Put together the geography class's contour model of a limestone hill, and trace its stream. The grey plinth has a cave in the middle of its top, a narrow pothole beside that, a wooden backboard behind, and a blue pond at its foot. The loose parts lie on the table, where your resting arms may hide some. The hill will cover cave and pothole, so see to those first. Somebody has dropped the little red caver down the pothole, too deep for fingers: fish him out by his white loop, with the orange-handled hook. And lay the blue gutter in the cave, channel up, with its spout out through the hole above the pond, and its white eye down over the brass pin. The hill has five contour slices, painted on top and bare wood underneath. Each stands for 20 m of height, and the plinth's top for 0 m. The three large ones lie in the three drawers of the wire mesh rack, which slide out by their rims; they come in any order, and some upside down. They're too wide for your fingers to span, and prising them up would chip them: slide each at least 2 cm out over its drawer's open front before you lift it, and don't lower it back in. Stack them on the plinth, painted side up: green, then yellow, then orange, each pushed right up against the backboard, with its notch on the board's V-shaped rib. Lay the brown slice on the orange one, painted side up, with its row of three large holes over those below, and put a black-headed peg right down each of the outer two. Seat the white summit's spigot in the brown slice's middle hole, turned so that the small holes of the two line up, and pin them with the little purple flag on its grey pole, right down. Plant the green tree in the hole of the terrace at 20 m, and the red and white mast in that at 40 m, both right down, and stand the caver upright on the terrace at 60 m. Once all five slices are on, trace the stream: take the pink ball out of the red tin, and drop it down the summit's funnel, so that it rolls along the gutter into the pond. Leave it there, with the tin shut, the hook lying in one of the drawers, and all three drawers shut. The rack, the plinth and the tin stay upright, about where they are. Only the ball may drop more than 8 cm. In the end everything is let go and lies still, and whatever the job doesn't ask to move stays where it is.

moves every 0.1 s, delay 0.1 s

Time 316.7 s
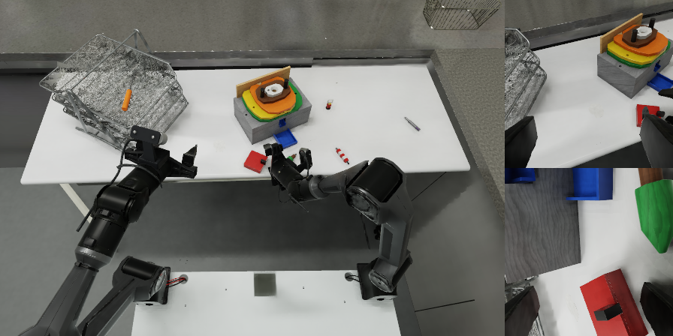C561 R516714381465553578522585452079 L459653351525547585596502471084

R499497501
R497498502
R494498503
R493499503
R493501503
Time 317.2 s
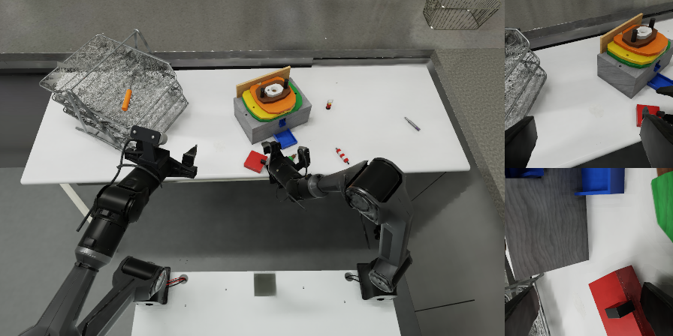C561 R514713382464551578520586453079 L459653351525547585596502471084

R496502502
R498503500
R500499499
R500494498
R500490498
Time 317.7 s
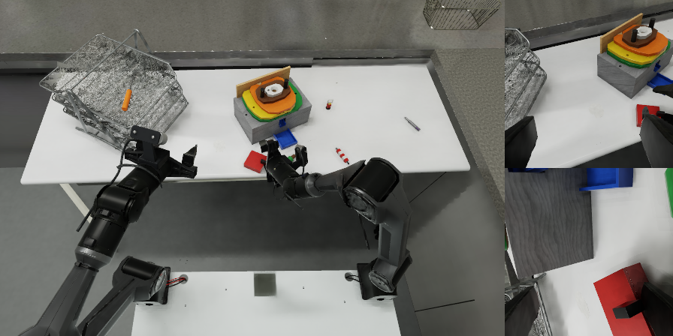C561 R513712383465551579520586453079 L459653351525547585596502471084

R500486499
R499484500
R497483500
R496484501
R495484501
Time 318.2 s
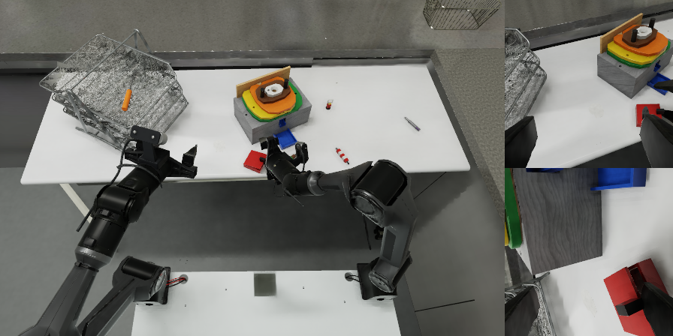C561 R512708383465551578521586453079 L459653351525547585596502471084

R494485501
R493485500
R493486500
R492486501
R494490500
